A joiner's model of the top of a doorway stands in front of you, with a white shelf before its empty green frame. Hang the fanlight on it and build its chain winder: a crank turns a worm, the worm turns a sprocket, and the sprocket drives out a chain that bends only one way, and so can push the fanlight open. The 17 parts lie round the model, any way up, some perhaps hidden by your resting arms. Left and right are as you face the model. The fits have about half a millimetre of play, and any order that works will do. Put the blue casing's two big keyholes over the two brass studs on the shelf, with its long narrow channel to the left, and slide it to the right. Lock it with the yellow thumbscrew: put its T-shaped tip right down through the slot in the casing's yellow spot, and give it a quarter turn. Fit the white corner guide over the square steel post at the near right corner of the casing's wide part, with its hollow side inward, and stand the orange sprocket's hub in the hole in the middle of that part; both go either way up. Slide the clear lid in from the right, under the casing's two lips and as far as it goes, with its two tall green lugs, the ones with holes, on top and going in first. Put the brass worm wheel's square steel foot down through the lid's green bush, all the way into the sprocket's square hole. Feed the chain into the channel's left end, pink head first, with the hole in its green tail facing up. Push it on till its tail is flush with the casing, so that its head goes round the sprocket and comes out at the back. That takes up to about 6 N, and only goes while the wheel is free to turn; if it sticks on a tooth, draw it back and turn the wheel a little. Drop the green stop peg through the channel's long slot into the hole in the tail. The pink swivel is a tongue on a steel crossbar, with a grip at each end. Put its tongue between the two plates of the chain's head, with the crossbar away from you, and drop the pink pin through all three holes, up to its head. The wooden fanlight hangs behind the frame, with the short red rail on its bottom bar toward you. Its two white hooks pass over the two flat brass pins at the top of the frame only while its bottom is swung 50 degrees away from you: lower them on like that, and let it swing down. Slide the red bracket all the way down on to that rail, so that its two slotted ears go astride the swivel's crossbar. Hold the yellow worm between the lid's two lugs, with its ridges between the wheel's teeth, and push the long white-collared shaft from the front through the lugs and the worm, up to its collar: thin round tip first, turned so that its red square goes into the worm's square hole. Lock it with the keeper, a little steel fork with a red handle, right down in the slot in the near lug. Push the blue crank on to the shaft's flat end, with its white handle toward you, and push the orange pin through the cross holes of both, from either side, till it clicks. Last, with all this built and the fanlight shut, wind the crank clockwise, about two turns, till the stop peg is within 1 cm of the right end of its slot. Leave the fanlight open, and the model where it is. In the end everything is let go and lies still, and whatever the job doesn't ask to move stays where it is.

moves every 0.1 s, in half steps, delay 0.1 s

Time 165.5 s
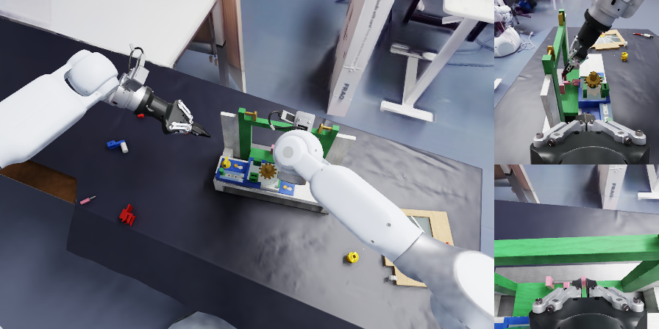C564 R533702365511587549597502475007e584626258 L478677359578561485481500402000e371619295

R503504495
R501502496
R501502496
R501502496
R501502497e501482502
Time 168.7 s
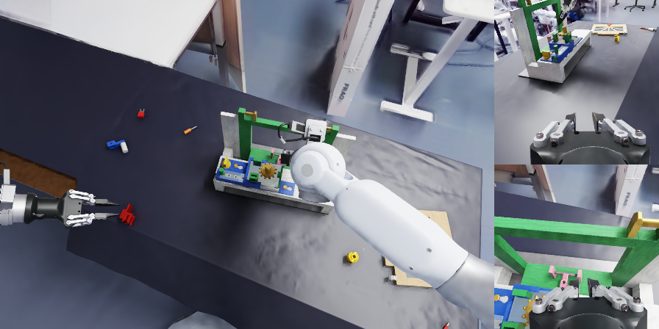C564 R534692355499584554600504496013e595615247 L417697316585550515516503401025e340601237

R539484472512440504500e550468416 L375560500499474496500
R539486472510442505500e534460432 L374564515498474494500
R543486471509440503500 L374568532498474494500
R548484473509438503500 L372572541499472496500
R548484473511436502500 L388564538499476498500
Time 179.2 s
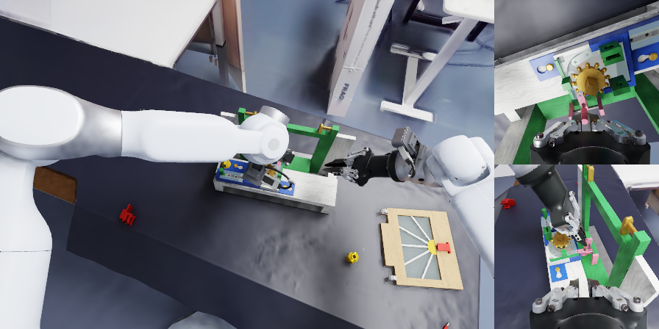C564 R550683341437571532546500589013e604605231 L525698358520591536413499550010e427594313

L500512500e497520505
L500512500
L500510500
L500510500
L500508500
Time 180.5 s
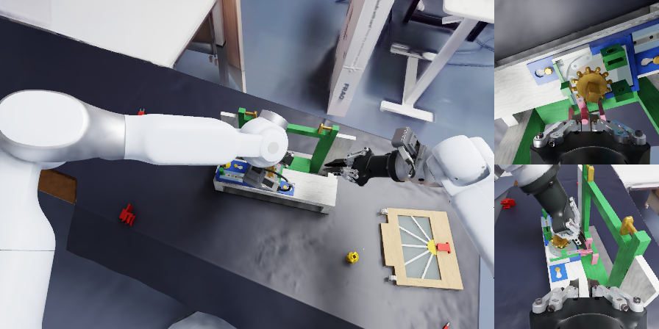C564 R551683340438572532547501588018e604605229 L525701358520591536413499550011e427597313

R585524457485530492524
R600530445482538489507
R609532440482540489500 L495480491
R602532440482538489500e519512430 L490462484
R605532442480540490500e513512439 L489438480
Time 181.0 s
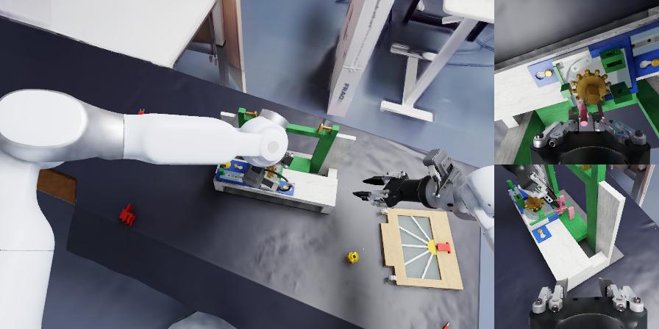C564 R576691328456582537572508568048e609604215 L524699357519592535413499550017e426595313

R602530445482540491500 L489426474e464474493
R605530443482540489500 L483400463501498497510e454464488
R607532443480540490500 L480380452499496496510
R605530443480540490500 L481370449493480492507
R613532441481540487500 L480372448486464490500
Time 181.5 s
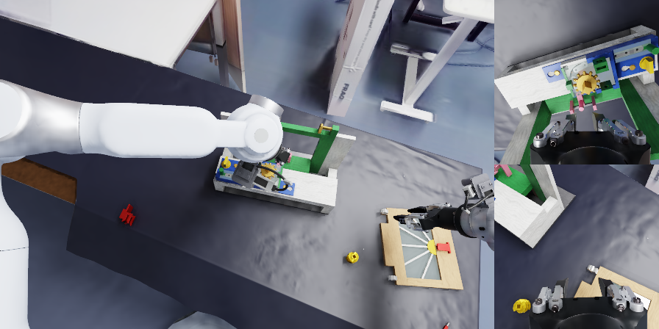C564 R604700314478591534593510535048e611604204 L518677348518592533411501545025e417586310

R621534438478540484500 L478374448481454487500
R620534436478542486500e477430544 L479374450480448486500e475450475
R604526446481534487500 L479374450478444486500
R592524452484528489500 L480374448478444486500
R562516471489520493500 L480378452480444484500
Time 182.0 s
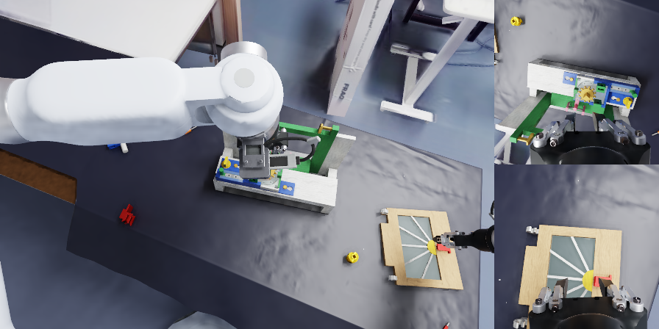C564 R631709300497598521600503499048e607588211 L511648332514597521401515498026e410572303

R545512476492514494500 L478384453478446484500e474436454
R523506486495508497500 L479400456478446486500e475436451
R508502493 L477414468481442487500
Re484476529 L477442468477444487500
Re478470535 L480456471477444487500
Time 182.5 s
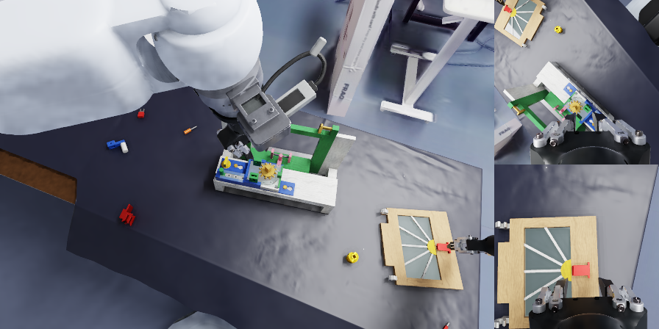C564 R639711296501599517599501490048e605586216 L505624318519598508419520445026e404560294

R504498499 L483476474477444487500e466476467
L485492475477446487500e463456447
Re479476532 L478518486477444489500
Re474470541 L478534491478442491500
R507496496 L473556501480442492500e509418396
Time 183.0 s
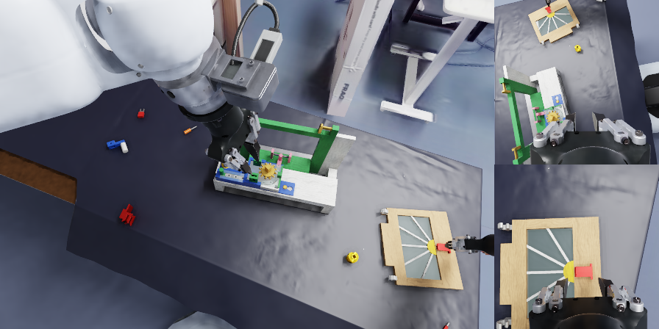C564 R638711296501599517600501490048e602582221 L504622310531595496460509409026e397551282

L474572505480442492500
L475586502477442493500
Re480482530 L480592496474444492500e505488484
Re480482530 L480594496476446491500e501498496
R504500499 L482592496475446489500
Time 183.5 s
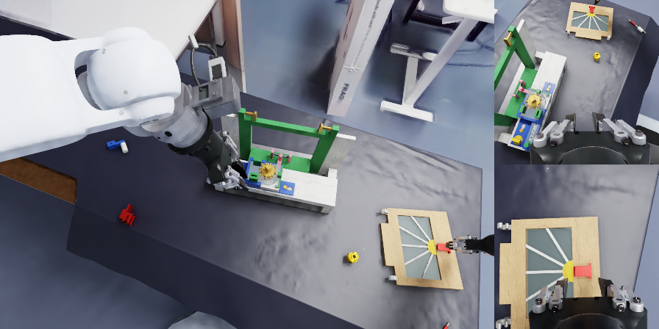C564 R639711296501599517600501490048e599579225 L501642310543590496513489401026e398540269

L487580492478454491500
L487570492481462494500e522492501
L492548494485472494500e533482491
L489534499491480499500
L497514503497490499500
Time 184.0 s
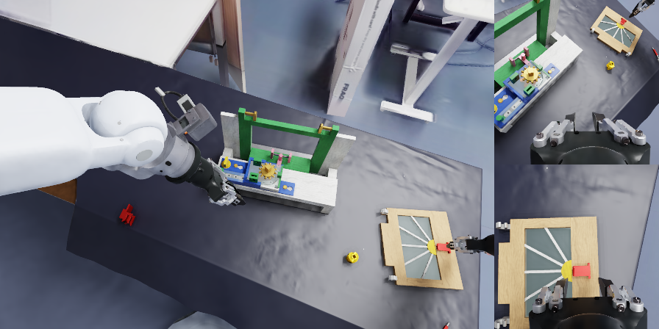C564 R639711296501599517600500490048e598579227 L499658309551586498545471415026e401540269

L500504500
hold
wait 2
R499520503
R498538507500498500500
R498542507
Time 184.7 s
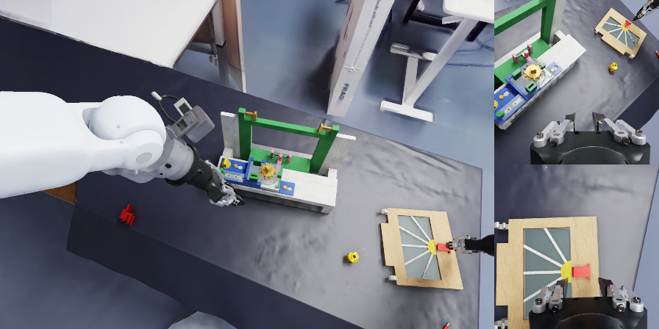C564 R639713296501599517600500490048e598580228 L499659309551586499547471417026e401540269

R499532509
R501524508
R500520506
R500514506
R500512506
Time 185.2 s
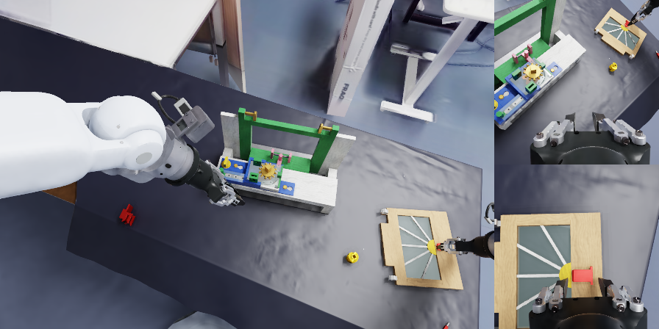C564 R639721297501599516600500491048e599585231 L499659309551586499547471417026e401540269

R500512506
R500512506
R500514506e494506515
R500508506e494502513
R501504497
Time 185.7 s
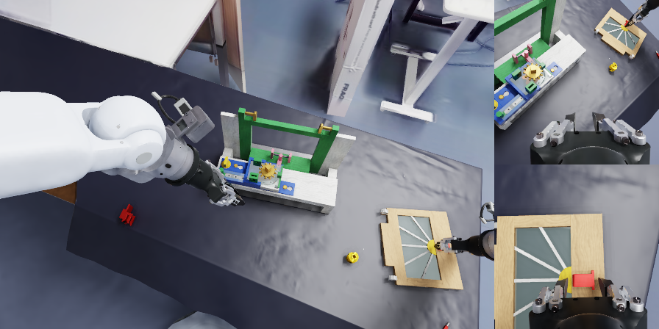C564 R639724299501599517600501491048e599587234 L499659309551586499547471417026e401540269

hold
R500500500500498500474
R500500500500498500474
R502500499500500500482
R500500500500500500488
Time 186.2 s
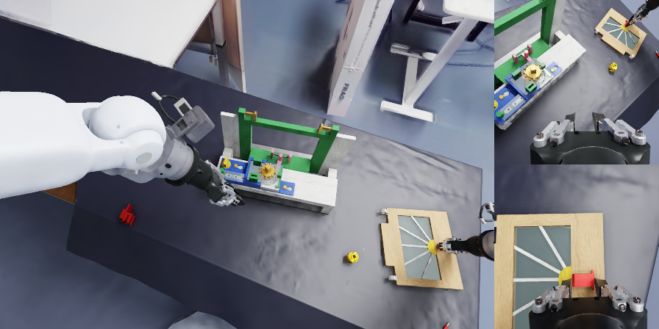C564 R639724299501599517600500492034e598587234 L499659309551586499547471417026e401540269

R500500500500500500488
R500500500500500500488
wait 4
R500470500
R500442500
R486430509506502504490
R469436508507504508490
R446458503509510514490
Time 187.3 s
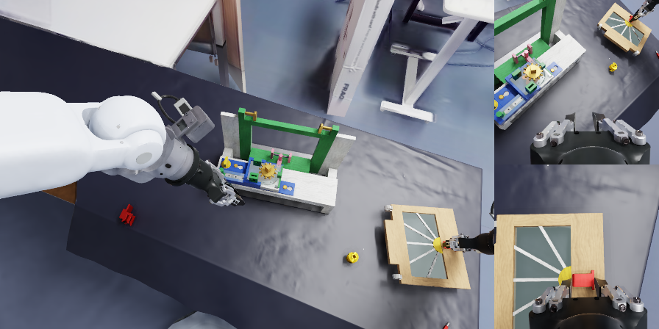C564 R637715298500598517600502491034e598581230 L499659309551586499547471417026e401540269

R430472507512512517490
R425482504512512517490
R424482507512512517490
R422480507513512519490
R421480510513512519490
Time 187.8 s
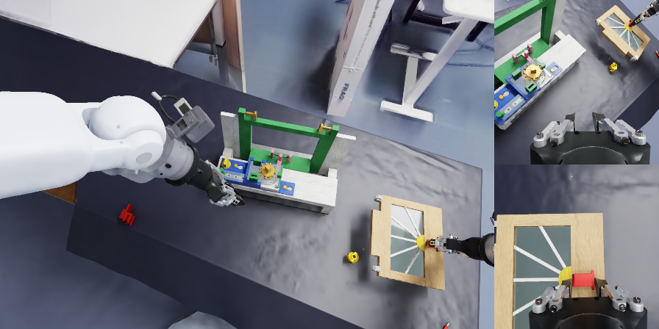C564 R621709298489596527596517480034e599576219 L499659309551586499547471417026e401540269

R452486508510506511490
R449488506510506511490
R437488507511512515490
R420488506513512519490
R422490505513512519490
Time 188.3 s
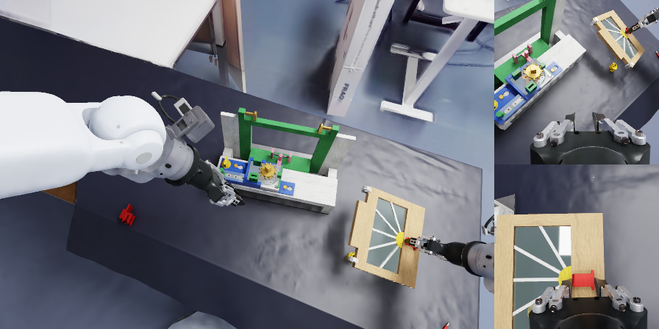C564 R606707299480591537591531473034e602575210 L499659309551586499547471417026e401540269

R422490505513512519490
R420490506513512519490
R420490506513512519490e519534443
R419492504513512521490e521544438
R417488511515512520490
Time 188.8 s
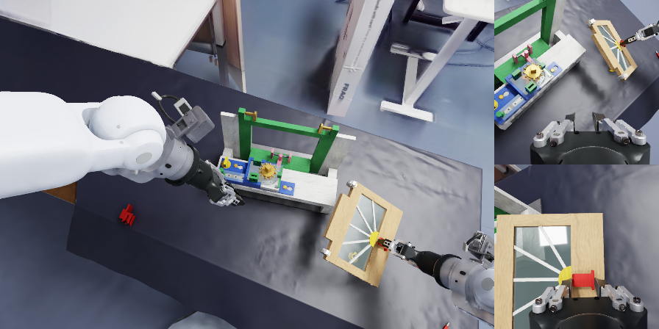C564 R588707299471583548581548466034e605580198 L499659309551586499547471417026e401540269

R419486510515512518490
R418488508515512520490e515550451
R418490507513512521490e515558451
R418490507513512519490
R418488508515512518490
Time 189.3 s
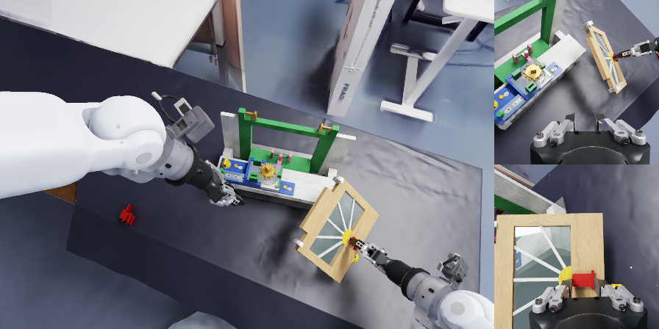C564 R569706300465571561567564463034e609592187 L499659309551586499547471417026e401540269

R417490505513512521490
R417490503513512521490
R417490505513512519490e506536506
R417492503513510519490e508536516
R417490503513510521490
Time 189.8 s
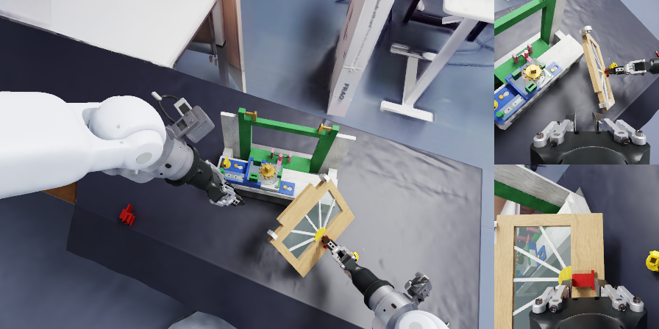C564 R551705300464558573551578463034e611600188 L499659309551586499547471417026e401540269

R417490503513512521490
R416492501513512519490
R415492499511510520490e503552547
R415492499511510520490e501568540
R425490502513510519490
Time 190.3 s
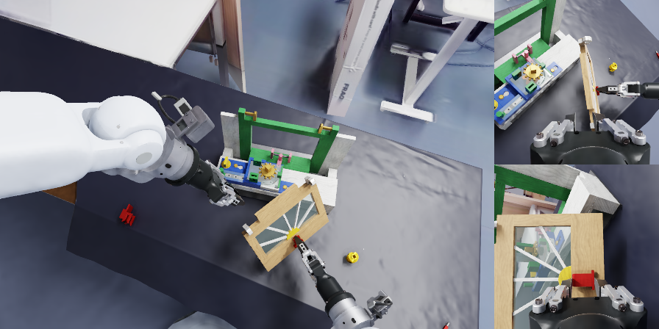C564 R533705301465544583533588466034e612610200 L499659309551586499547471417026e401540269

R445490500509504514490
R458492501508504510490e497550505
R460488507510506509490e495558497
R461488505508506510490
R468488505507504508490
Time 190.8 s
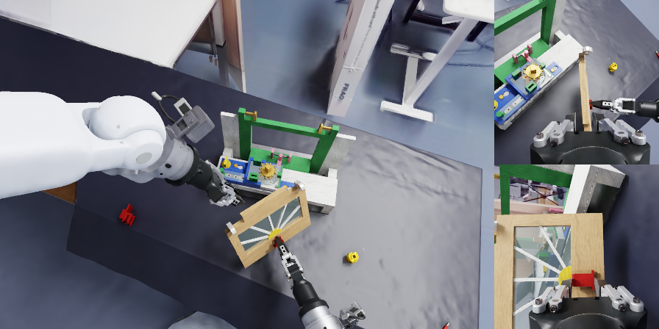C564 R521705300467536587521593470034e611624205 L499659309551586499547471417026e401540269

R472488505506502506490e496538493
R477488506506502504490e496540480
R485488505506504504490
R485488505506504504490
R481488506506502504490
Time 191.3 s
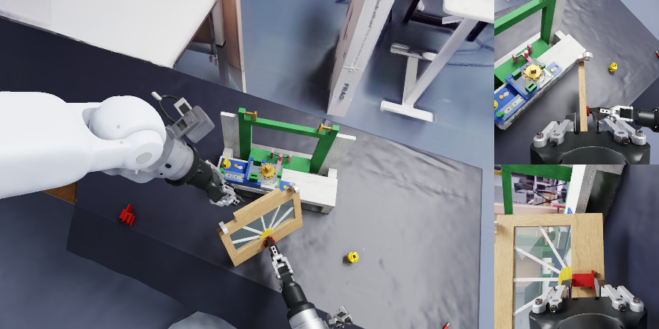C564 R516705300468532589517595472034e609632205 L499659309551586499547471417026e401540269

R483488506506502504490e494532481
R489488506e495524474
R497488505
R500488506
R499488504
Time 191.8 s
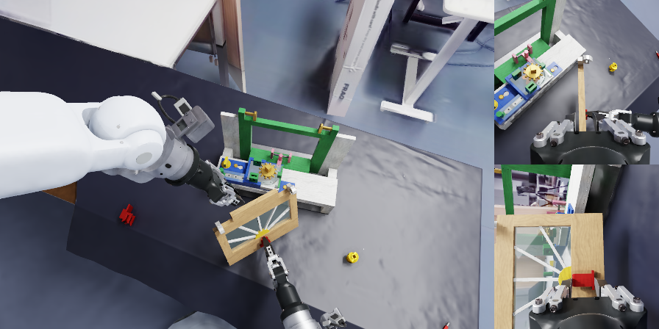C564 R513705300469530590514595473034e608637203 L499659309551586499547471417026e401540269

R497488505
R497486505
R497490505
R499492503
R499494503
hold
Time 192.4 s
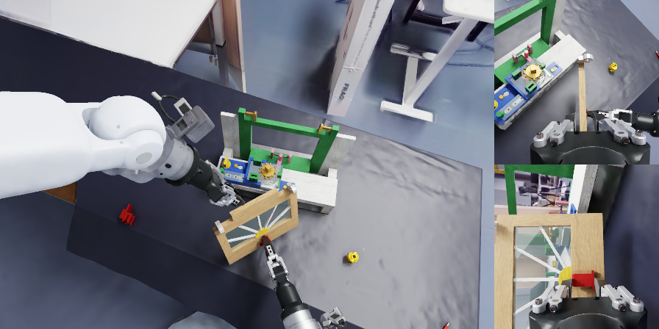C564 R513704301469529590514596474034e608637203 L499659309551586499547471417026e402540269

hold
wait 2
L510520499
L518536498
L517540494
L515532495e539500516
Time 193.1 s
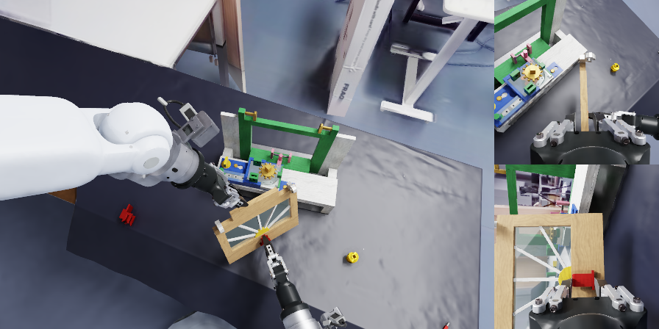C564 R513703301469529591514596474034e608637203 L501664310552586499547471417026e405540272

L514526497e537498511
L508522499
L506516500
L507512502
L509512501
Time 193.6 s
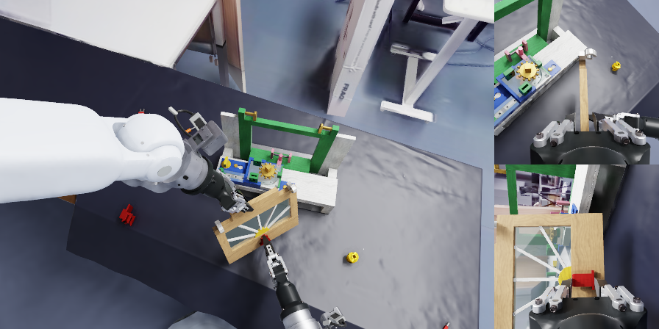C564 R513703301469529591514596474034e608637203 L504669309551586499547471417026e411541275

L511512501
L510512499
L506508500
L504504501
hold
